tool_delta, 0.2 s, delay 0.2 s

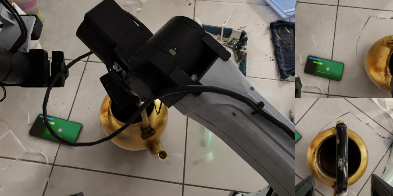R -44 394 249, -20 85 48, 87 -7 49, 64. L -239 391 275, 2 87 50, 100 -1 -2, 98. Camera 700, -3 88 47, 100 3 0

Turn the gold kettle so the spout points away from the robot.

R500497543502490499489 L482487525506492477500
